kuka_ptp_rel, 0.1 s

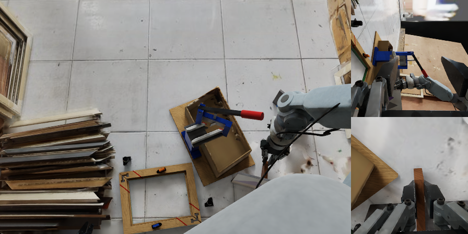R joints -29 26 -62 78 152 -26 35, 201 -382 30, -22 21 -95, -70 -72 0, 12. L joints 87 -43 -3 -75 -98 22 62, 281 191 223, 62 -78 0, 0 0 100, 59. Camera 105 27 1190, 32 -18 -93, -50 -87 0

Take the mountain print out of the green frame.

R: PTP_REL {A1 0.00, A2 0.09, A3 0.01, A4 -0.20, A5 -0.01, A6 -0.12, A7 -0.04}
R: GRIP(6.7)
L: GRIP(60.1)
